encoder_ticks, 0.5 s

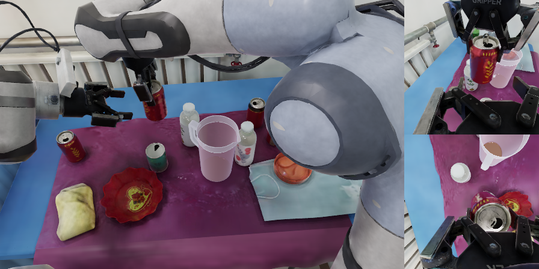R joints 28 18 13 -91 -10 105 -43, 511 73 300, 1 -12 -99, -100 7 -2, 67. L joints 13 -11 -10 -146 -82 118 -51, 486 139 292, 30 -85 -43, -94 -33 0, 88. Camera -70 -38 818, 64 -2 -77, -6 -100 -2
2362,2257,2197,1013,1936,3245,1562,67,2193,1918,1940,388,1112,3386,1469,88

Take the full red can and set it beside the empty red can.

2369,2301,2204,1077,1933,3215,1525,27,2147,2018,1894,442,1019,3467,1514,88
